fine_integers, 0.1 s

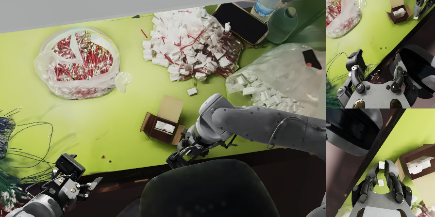R 246 -51 15, -24 36 -90, 84 54 0, 14. L 244 235 100, 52 -56 -64, -74 -68 0, 82. Camera 187 32 1277, 15 -3 -99, -19 -98 0
24604,-5093,1540,-13081,-24041,-2873,1437,24403,23501,10014,23573,-10404,11012,8226

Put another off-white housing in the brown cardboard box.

24718,-5303,1555,-13069,-24075,-2869,0,24415,23506,10013,23572,-10406,11015,8206
